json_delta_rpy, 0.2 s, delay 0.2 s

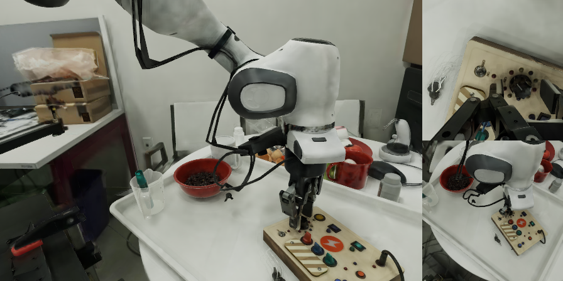R 565 -151 56, -1 0 -100, 100 3 -1, 48. Camera 159 -362 425, 60 70 -39, 74 -67 -8

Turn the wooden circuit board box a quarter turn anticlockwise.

{"arm": {"position": {"x": 0.6, "y": -0.3, "z": -1.0}, "rotation": {"roll": -0.1, "pitch": -0.1, "yaw": -0.3}, "grip": 0.05}}
